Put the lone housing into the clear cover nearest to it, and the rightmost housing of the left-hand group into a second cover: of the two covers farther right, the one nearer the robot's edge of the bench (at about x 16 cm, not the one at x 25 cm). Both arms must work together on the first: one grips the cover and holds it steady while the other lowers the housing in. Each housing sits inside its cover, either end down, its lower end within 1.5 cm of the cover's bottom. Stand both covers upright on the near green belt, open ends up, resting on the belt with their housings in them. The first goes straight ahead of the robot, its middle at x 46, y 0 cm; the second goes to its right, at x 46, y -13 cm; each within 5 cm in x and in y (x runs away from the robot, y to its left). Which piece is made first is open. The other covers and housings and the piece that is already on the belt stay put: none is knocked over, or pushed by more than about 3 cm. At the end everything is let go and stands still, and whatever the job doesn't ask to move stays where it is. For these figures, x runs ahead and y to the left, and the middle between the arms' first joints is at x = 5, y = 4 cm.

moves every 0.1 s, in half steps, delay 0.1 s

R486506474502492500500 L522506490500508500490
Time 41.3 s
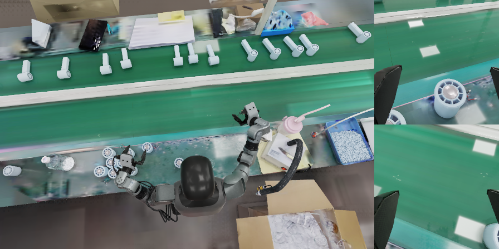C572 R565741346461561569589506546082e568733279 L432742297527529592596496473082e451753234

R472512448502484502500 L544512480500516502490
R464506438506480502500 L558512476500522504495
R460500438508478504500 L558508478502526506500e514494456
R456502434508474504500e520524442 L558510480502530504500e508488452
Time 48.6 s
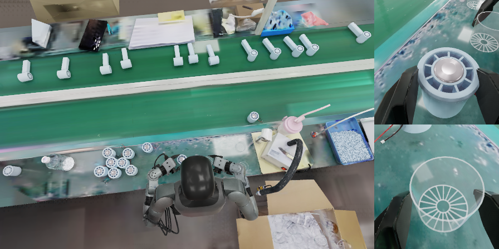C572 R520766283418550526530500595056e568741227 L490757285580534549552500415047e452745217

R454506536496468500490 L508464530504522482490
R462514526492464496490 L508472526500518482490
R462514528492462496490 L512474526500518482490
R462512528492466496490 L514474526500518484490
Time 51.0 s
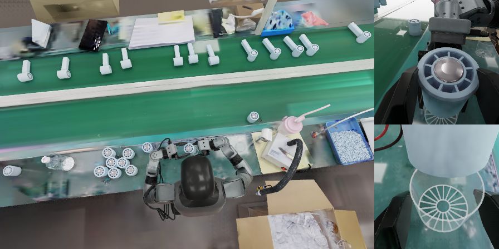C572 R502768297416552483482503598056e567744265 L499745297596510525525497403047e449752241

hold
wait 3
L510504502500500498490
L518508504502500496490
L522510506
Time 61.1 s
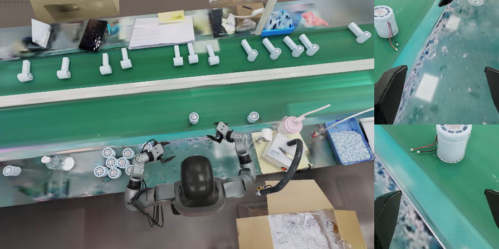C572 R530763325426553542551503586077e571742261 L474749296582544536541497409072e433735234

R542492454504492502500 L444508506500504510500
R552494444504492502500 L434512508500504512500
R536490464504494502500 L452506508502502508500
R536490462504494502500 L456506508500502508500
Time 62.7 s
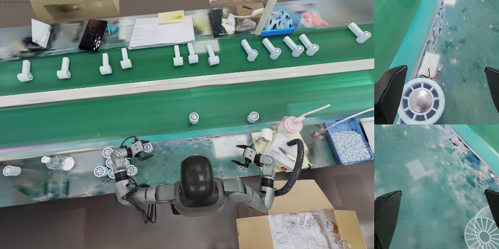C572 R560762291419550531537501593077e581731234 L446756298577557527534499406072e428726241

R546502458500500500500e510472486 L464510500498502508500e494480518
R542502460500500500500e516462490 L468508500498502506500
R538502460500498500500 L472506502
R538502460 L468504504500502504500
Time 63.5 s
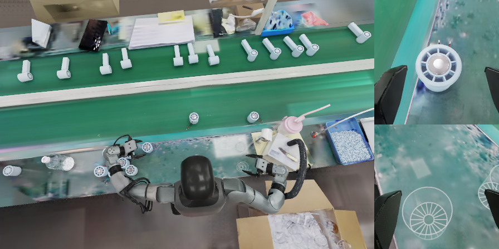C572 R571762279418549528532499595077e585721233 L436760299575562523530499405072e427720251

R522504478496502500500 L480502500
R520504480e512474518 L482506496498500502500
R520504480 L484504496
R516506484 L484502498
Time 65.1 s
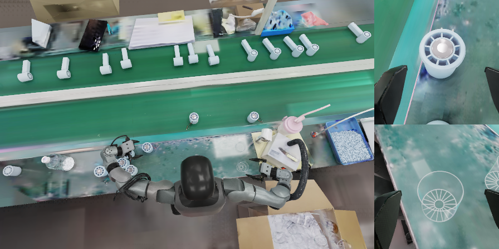C572 R575762274417549527532501595077e588715239 L432761299572565523531500405072e427716256

Re498504490
Re498504490
R488524504 L518516508
R476550508502500498500 L536534516498502498500
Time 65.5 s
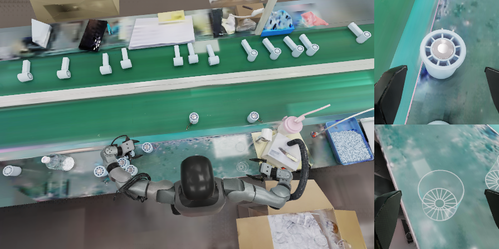C572 R575762274417549528532501595077e588715239 L432761299572565524531501405072e427716256

R472558504 L544540514
R476554496 L540536512
R482538496 L530526508
R484530494 L526520504
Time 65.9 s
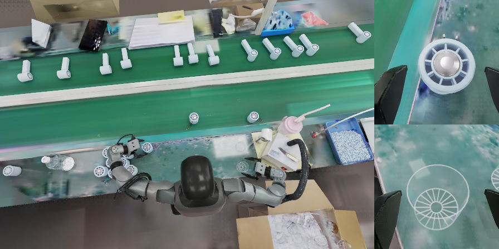C572 R571771277418549529532499595077e587721240 L438766302573565523530500405072e428717256

R490518494498498500466 L516512502498502498462
R492510496498498500466 L510506500498502498462
R496504496498498500479 L504504500498502500477
R496502496498498500489 L502504500500502500488
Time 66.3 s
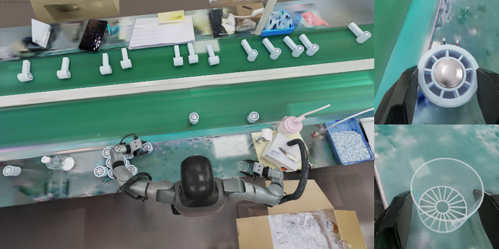C572 R570773276418550529532499595055e586723241 L440768302573565522530499405047e428718257

R496502496498498500489 L502504500500502500488
R496502496498498500489 L504502500500500500488
R494492496 L506490500
R492482498 L510476498
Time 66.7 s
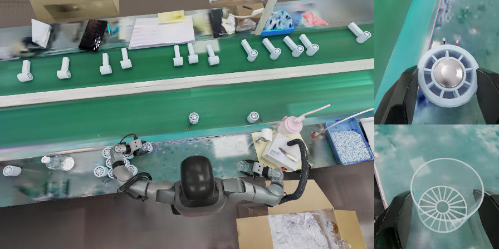C572 R570773276418550528532500595055e587721240 L440768302573565522530499405047e428716256

R484466504 L522450498
R476456512 L534434500
R480466512 L532452500
R486484510 L522480500
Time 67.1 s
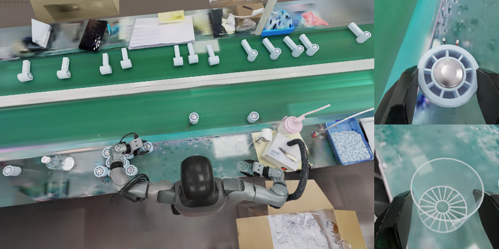C572 R568768276419552526531501595055e588715240 L443760302572565522531499405047e427711253

R494496506 L508494502
R498498504 L500494504
L498494504
L498494504
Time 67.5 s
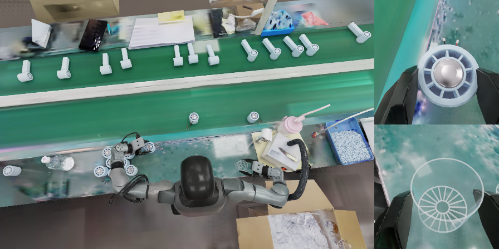C572 R567767277418550527532500595055e589713240 L445759302573565521530498405047e427709252

L500496504
hold
hold
hold
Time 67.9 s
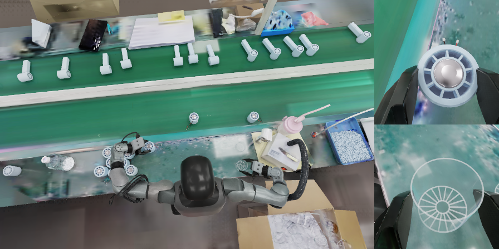C572 R567767277418550527532500595055e589713241 L445758302573565522530498405047e427709252

R472500508500494500490 L526492496502502496490
R444500518500488500490 L552484490502502492490
R426502518500484502490 L568482486500504488490
R422504518498482502490 L574484486500502488490
R420502520498482500490 L574484486500502488490
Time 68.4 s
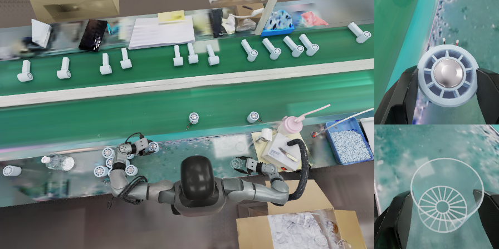C572 R557767281416550521524500597055e589711244 L454755301576561522529499404047e427705250

R418502520498482500490 L574482484500502488490
R440502512498486500490 L554488488498502490490
R440502514500486500490 L550490490498500490490
R434502518500484500490 L552490492500500490490
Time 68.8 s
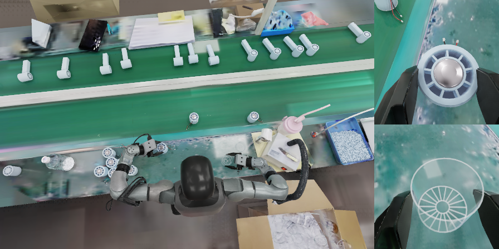C572 R546767284415551514516500599055e589711248 L464753299579557522528499404047e427703248

R420500522500482502490 L558486490500500490490
R420502518496482502490 L560486488498502490490
R420504516496482500490 L562486488498502488490
R440502510496486500490 L550488492500500490490
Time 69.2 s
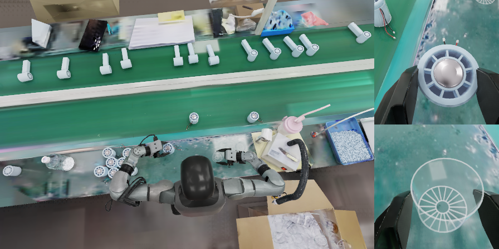C572 R533767289414550506506499600055e588716252 L473750298582553522527498404047e427703248

R440502510498486500490 L552490492500502490490
R432500516498484500490 L558488492500502490490
R418498520500480500490 L568486490500502488490
R444502510498486498490 L548490492498502492490
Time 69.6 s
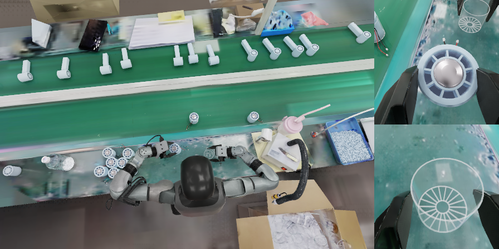C572 R520767293413550497496499600055e585724259 L483748297584548523527498404047e427704249

R452502506498488498490 L546492492498502492490
R452498510500488500490 L544494496500502492490
R446494514502486502490 L548492494500504492490
R458498512502488500490 L538494496500502494490
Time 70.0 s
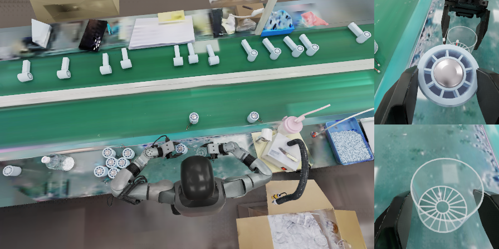C572 R511767294414550490489501599055e581729265 L490747297586545523526498404047e427706251

R472498508502492500490 L528496494
R476496508502494500490 L524498494498502494490
R476492508502494502490 L524498496498502494490
R474490508504492502490 L524496496498502494490
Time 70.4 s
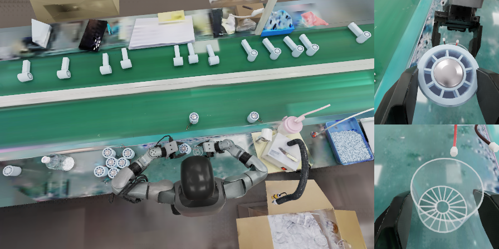C572 R508768295415551488487502599055e578731268 L494746297587544523527498404047e427707252

R476492508504494502490 L520498496
R478492508504494502490e484514510 L518498496
R482490506504494502490 L516498496
R482486510504496504490 L516498496
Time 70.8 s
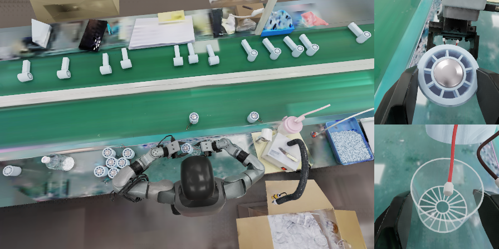C572 R505769296415551485484502599055e576733270 L496746297587543523527497404047e427709254

R482488510 L518498496
R482486510504498504490 L516498496
R486486508506496502490 L512498494
R490488504506496502490 L508500494
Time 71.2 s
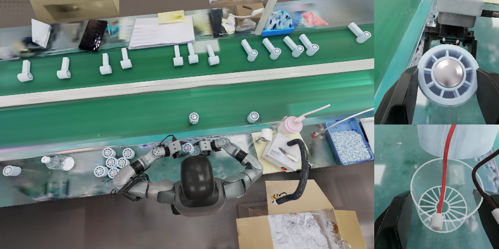C572 R504769296415551485484503599055e575734271 L498746297587543523527497404047e427709255

R490488504506496504490 L508498494
R488488502504496504490 L508498494
R488486502504496504490 L508498494
R492490502 L506500496
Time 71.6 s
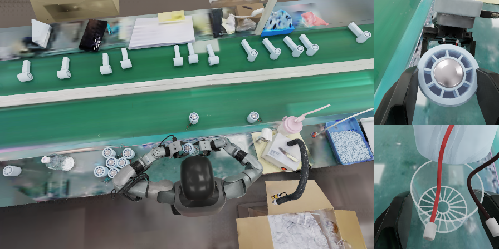C572 R503768297415551485483502599055e575734271 L498746297588543523526497404047e427710255

R496494500 L504500498
R496494500
R496496502
R498496502
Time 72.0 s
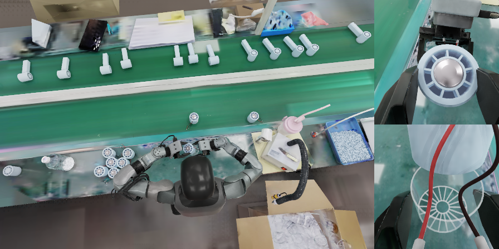C572 R502767297415550484482500598055e574734272 L499746297588542522526496403047e427710255

hold
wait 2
L510500502500502498490
L522502504500502496490
L526506508
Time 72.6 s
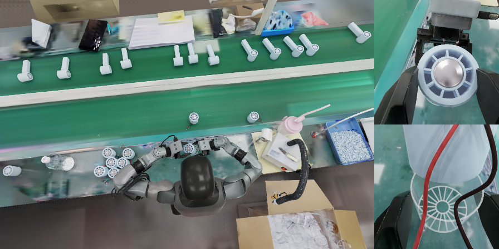C572 R502767297415550484482500598055e574734272 L501746296589541520524495403047e427711257

L520510512
L510514510
L502516506
L496518504
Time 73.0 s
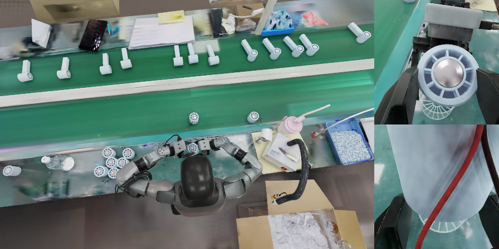C572 R502767297415550484482500598055e574734272 L504747297589540520524495403047e428714259

L494518500
L490512500
L488508500502500504490
L486508500
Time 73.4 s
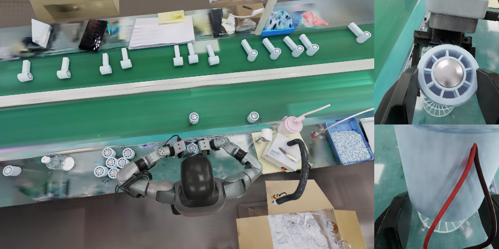C572 R502767297415550484482500598055e574734272 L504749298589540521525496403047e428715259

L484510498500500506490
L494512498498500510490
L502518502496500514490
L508528502492498526490
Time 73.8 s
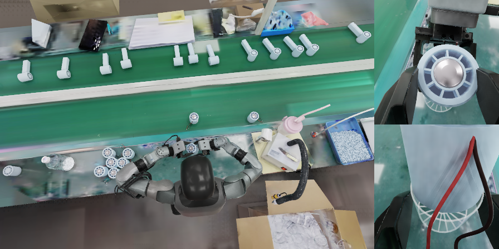C572 R502767297415550484482500598055e574734272 L503750298587544521524497403047e429714260

L510530502490498534490
L510532500488498536490
L506534500488498532490
L500526498492498520490
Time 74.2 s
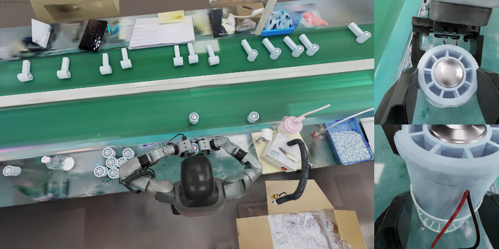C572 R503767297415551484482500598055e574734272 L506754298578560518525497403047e431715266

L496524498496498512490
L494520502
L496520502
L496520502
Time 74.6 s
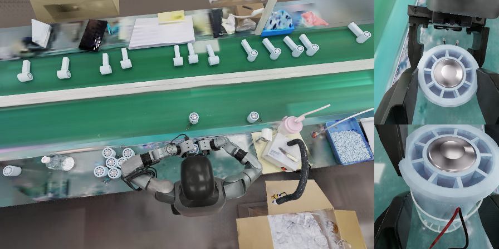C572 R503767297415551484482501598055e574734272 L506756298575564518526497404047e432716269

L496520502
L496520502
L496516502
L496510502
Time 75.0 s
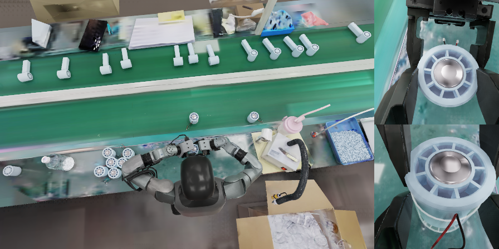C572 R503767297415551484482500598055e574734272 L506759298575564518526497404047e433717269

L496506500
L496506500
L496506500
L496506500
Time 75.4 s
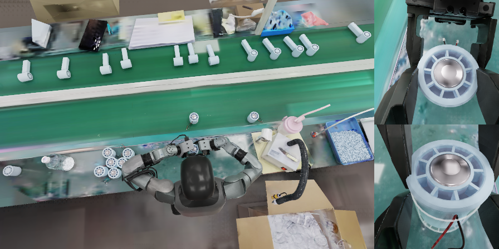C572 R503767297415551484482500598055e574734272 L506759298575564518526497404047e433718269

L496504500
L498504500
hold
hold
L498502500498500500514
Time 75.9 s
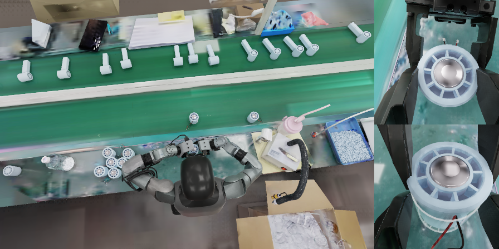C572 R502767297415550484482500598055e574734272 L505760298574564518526497404047e433718268

L498502500498500500511
L500498502500500500507
hold
hold
